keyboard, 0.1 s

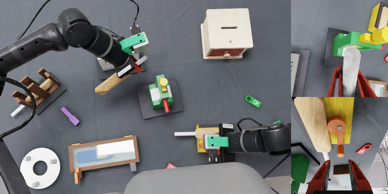R 204 810 29, -50 87 0, -2 -1 -100, 34. L -24 688 239, 55 83 -9, 29 -29 -91, 12. Camera 921, 0 98 22, 100 0 0

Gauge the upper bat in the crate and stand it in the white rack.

R> x1 L> x12
